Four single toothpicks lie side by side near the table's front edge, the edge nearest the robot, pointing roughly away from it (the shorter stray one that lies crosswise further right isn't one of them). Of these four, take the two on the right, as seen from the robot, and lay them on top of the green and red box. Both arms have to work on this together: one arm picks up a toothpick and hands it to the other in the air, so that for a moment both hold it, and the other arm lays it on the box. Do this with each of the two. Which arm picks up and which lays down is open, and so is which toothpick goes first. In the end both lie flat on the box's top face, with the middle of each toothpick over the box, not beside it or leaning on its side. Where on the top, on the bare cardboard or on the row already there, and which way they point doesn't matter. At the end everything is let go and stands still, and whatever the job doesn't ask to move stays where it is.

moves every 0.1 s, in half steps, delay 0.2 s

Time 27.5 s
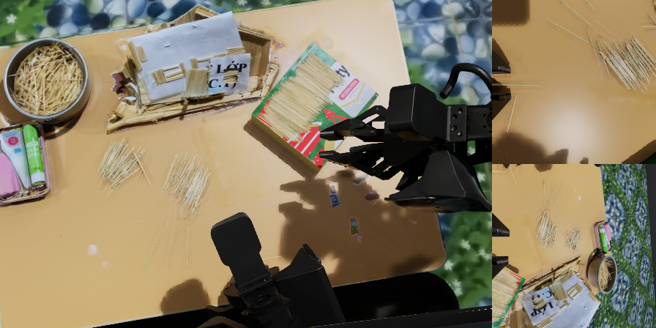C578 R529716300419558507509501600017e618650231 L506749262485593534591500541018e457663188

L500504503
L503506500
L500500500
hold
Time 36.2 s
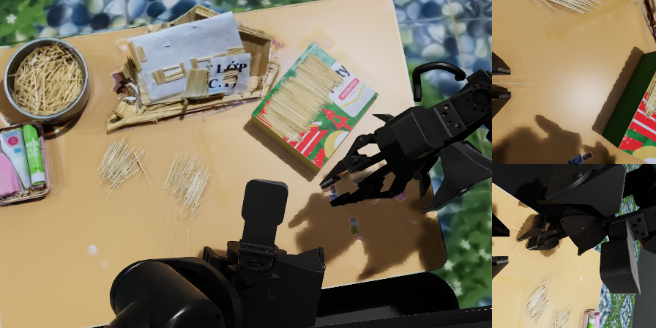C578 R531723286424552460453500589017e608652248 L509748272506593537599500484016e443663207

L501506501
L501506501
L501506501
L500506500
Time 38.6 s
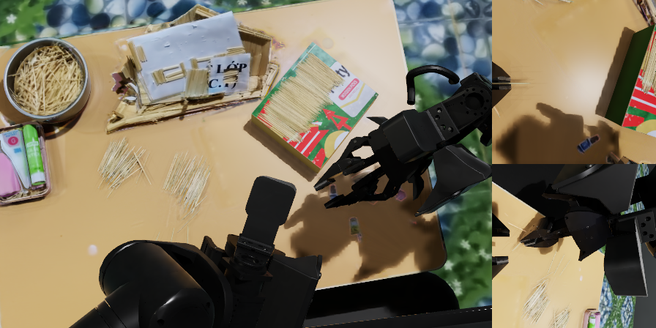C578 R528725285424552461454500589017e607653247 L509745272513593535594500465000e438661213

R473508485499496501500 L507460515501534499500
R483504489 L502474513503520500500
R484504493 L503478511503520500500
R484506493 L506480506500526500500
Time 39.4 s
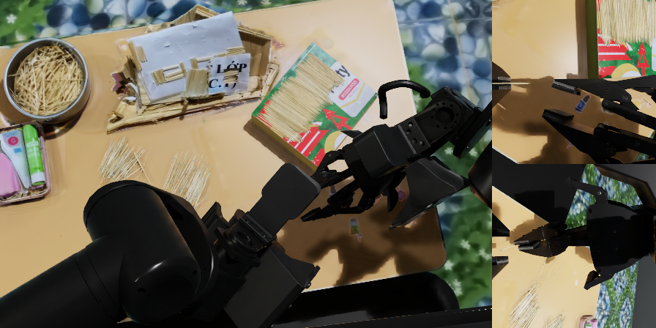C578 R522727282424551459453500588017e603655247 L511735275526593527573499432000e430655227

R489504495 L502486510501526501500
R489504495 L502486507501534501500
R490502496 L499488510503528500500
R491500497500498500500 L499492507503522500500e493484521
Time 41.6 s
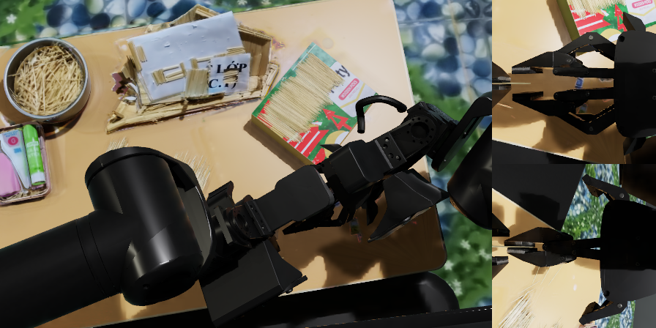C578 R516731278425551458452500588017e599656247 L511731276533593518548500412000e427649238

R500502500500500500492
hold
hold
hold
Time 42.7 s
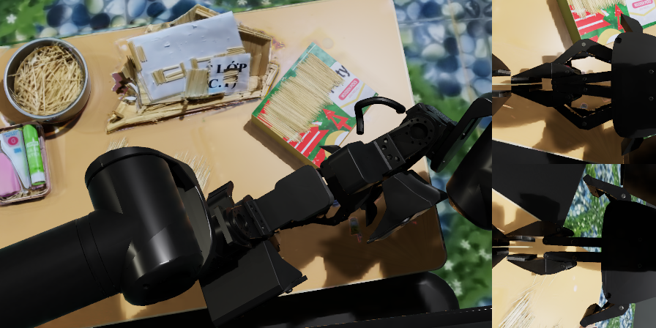C578 R516731278425551458451500587000e598657247 L511731276533593518548500412014e427649238

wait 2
R504498507500504500500 L496496499500492500500
R510496510500510500500 L491492497500486500500
R524496524500518500500 L479498488499476499500
R534496533500522500500 L464504485499466499500
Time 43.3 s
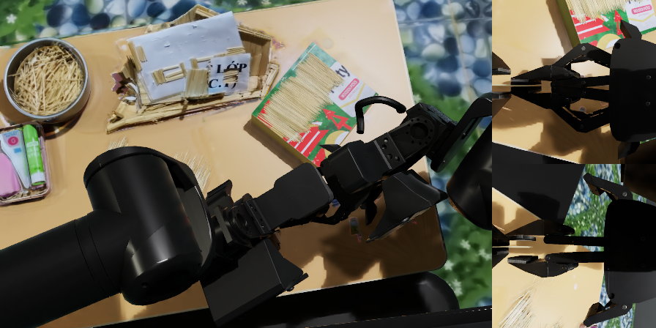C578 R516731279424552460453500588000e599656246 L511731277532593520551501414016e427650236

R542498549500522500500 L453512479499464499500
R543498559500522500500 L450516480499466499500
R530500543500516500500 L466514484497478500500
R529500545500516500500 L469516483497478500500
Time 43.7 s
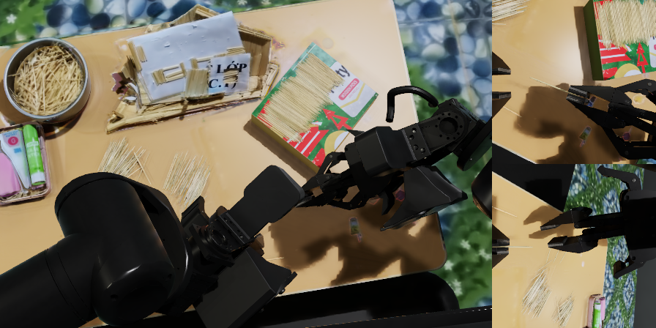C578 R522730286419551471467500594000e603655245 L504731274527592527570501428016e424652225

R535500556500520500500 L459522485500470500500
R530500546501514499500 L463522484499478501500
R529502548501516499500 L466522484497478500500
R531502558500520500500 L462524488499470499500
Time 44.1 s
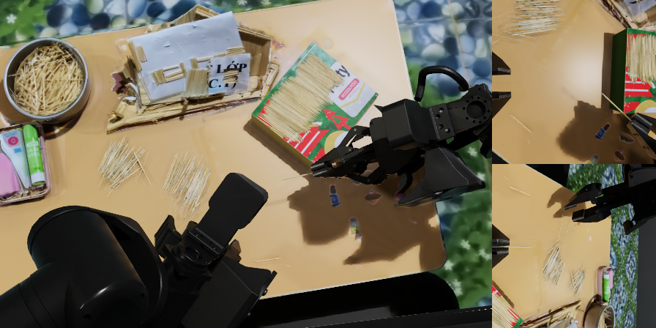C578 R528731296416551481478500598000e604655246 L497735272522592531581500442016e421652216

R525500541500514500500 L467522485499478501500e499504458
R518500537500514500500 L474520486499478501500e506506459
R518502537500518500500 L476520490500474500500
R516504532500516500500 L479520488499478499500
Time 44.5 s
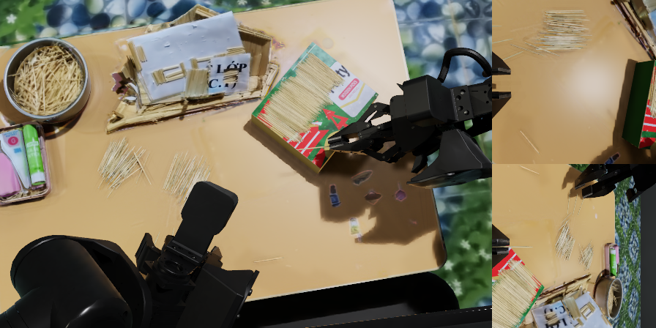C578 R533731304415552490489500599000e604654247 L490739270516592534590500457016e421653209

R515504525500514500500 L483518489497480500500
R513506524500514500500 L483516492499478501500
R512504520500512500500 L489514492499480499500
R507504513499510501500 L493512490499486499500
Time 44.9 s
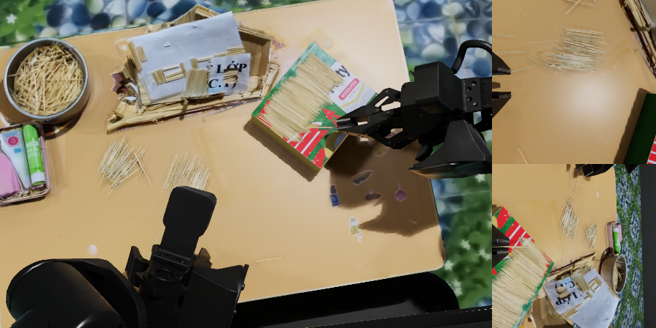C578 R536732311415552500500500600000e604654247 L486742269510592537596500472016e422654203

R506504511499512501500 L493512496499484501500
R506506511500514500500 L494512494499480501500
R506506508500514500500 L494512494499478499500
R504502507499510501500 L496510493499484499500
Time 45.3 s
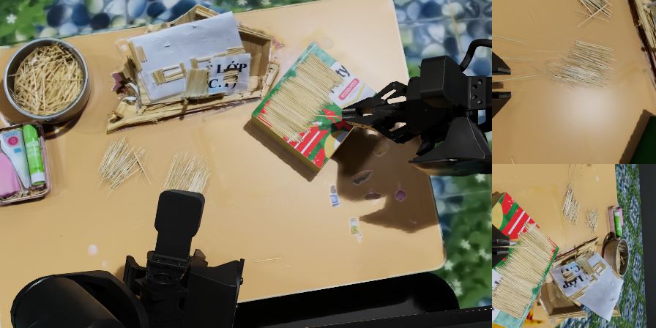C578 R538733314415552508509500600000e604655246 L485744268506592538599500484016e424655200

R503504503499508501500 L497508494500486500500
R501504504501510501500 L499508496500484500500
R500504500500506500500 L499506496497490500500
L499504496
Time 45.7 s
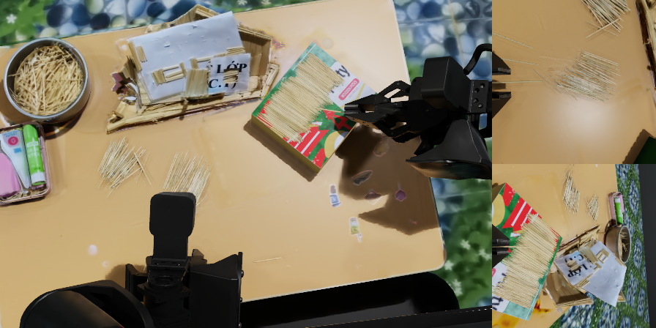C578 R539734316416552514516500599000e604655244 L484745268501592538600500497016e427656197

hold
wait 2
R503502500 L499504501
R507506498 L500508506
R507508498 L500510508
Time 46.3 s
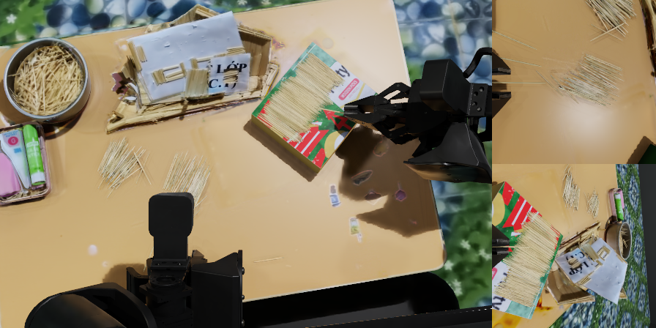C578 R539735316416552515518500598000e604655244 L484746268500593537600500500016e429656196

R506508500 L500510506
R503506500 L500510503
R503506500 L501510501
L501508501
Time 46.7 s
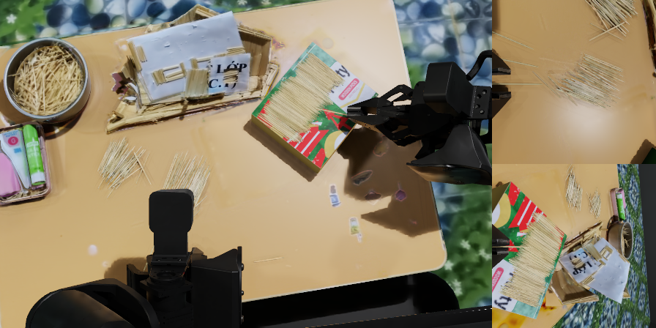C578 R540736315416552516518500598000e604655244 L484748269500593537600500500016e429657197

L500506500
L501504499
L501506499
L500500500
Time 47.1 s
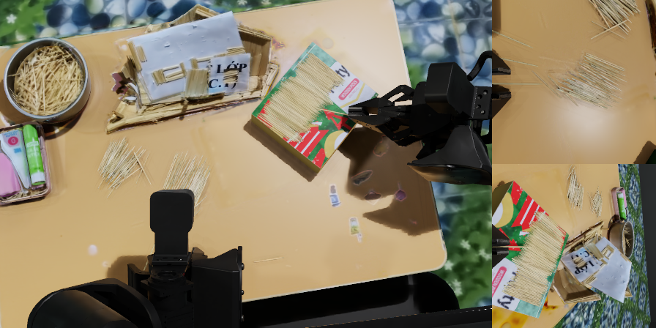C578 R540736315416552516518500598000e603655244 L484749269500593537600500500016e430657197

L500500500
L499504499
hold
hold
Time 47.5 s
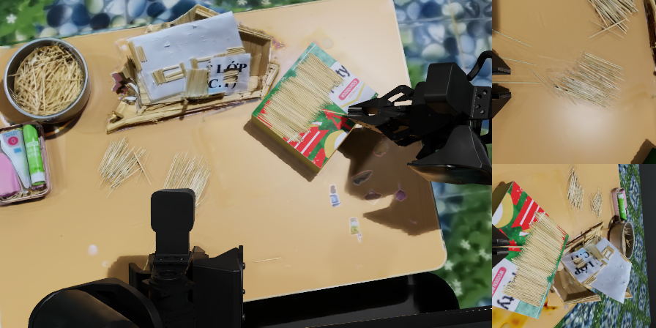C578 R540736315416552516518500598000e603655245 L484749269500593537600500500016e430657197

hold
R500502500 L500502500
R500506500 L500504500
R500506500500502500514 L500504500500500500484
R500502500500502500509 L500504497500500500484
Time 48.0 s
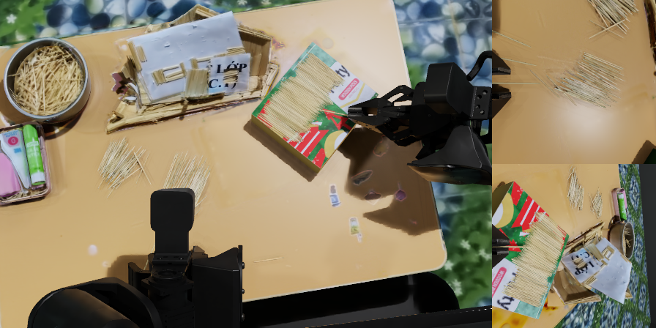C578 R540737315416552515518500598000e603655245 L484749269500593537600500500016e430657198

R500500500500500500507 L499502496500500500492
hold
hold
hold
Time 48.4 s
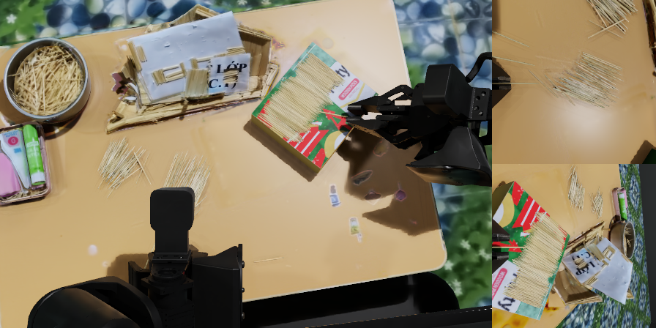C578 R540737315416552516518500598009e603656245 L484749270500593538600500500000e430657198

R497490497500494500500 L500492497500508500500
R496478493500488500500 L503482497500516500500
R481466473501478499500 L513466507501528501500
R468460455503472497500 L524454515503536500500
R458468440501472499508 L531456519501534499500
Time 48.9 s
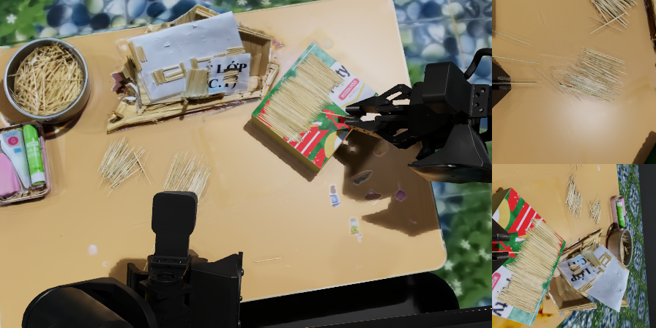C578 R539734314415552510512500599009e604655245 L485748268503593537600500491000e428656199

R458478437500474497507 L533462518501530499500
R467486448500480497505 L529470517503524500500
R465488450501480499500 L530474515503524500500
R462494444500476497500 L534472516503530500500
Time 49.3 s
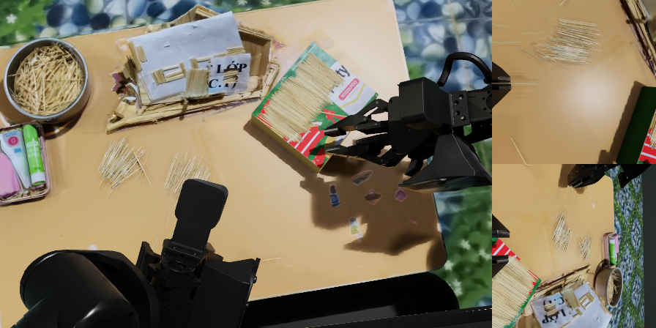C578 R531729303415553495494499600016e608654242 L491740270512593535595500469000e425655206

R467496454499480499500 L529474517503524500500
R468496461500480500500 L529478517503524500500
R468496461501478499500 L530480512501528499500
R471496469501482499500 L524482515501522499500
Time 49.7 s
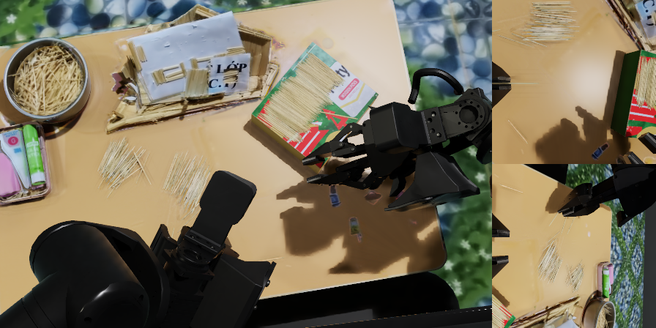C578 R524728293418554483479500598016e608654242 L496736272518593532588500452000e424655213

R476498473501482499500 L517486514503522500500
R478500476501480499500 L519488510501524501500
R480500480500484500500 L516488510501520501500e505498524
R489500489499490499500 L513490510503514500500
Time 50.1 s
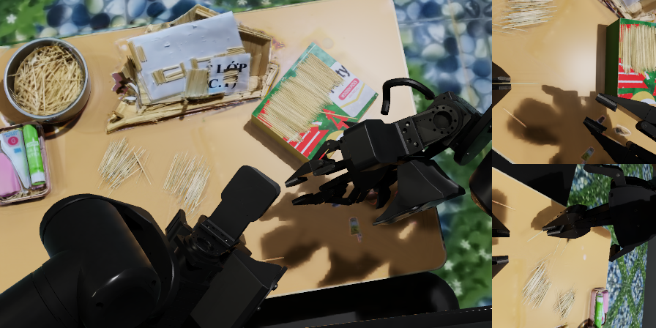C578 R519727286422556472465499594016e606655244 L501734274524593528578499437000e425654219

R490502490500488497500 L510490507501516499500
R490504490501486499500 L510492507501518499500
R489502492500484500500 L504492510503518500500
R491504492500484497500 L506494506501518501500
